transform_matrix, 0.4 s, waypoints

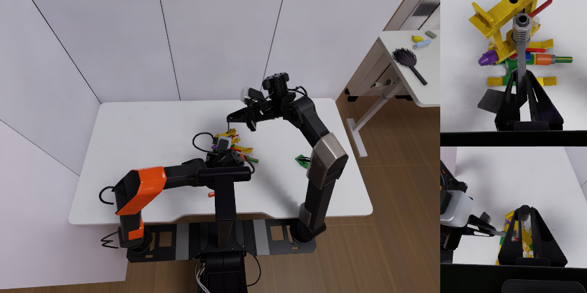R 317 -42 290, 14 88 -46, 99 -17 -2, 12. L 249 -21 157, 75 -23 -62, -30 -95 0, 10. Camera -144 24 921, 49 -3 -87, -5 -100 1
right matrix: 0.091 0.986 0.140 0.317 0.455 -0.166 0.875 -0.042 0.886 -0.016 -0.463 0.290; gripper: 0.012
left matrix: 0.593 -0.299 0.747 0.249 -0.188 -0.954 -0.233 -0.021 0.783 -0.002 -0.622 0.157; gripper: 0.010

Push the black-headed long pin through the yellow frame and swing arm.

right matrix: 0.091 0.986 0.141 0.317 0.455 -0.167 0.875 -0.042 0.886 -0.015 -0.464 0.290; gripper: 0.000
left matrix: 0.579 -0.361 0.731 0.257 -0.218 -0.933 -0.288 -0.017 0.786 0.008 -0.619 0.156; gripper: 0.000
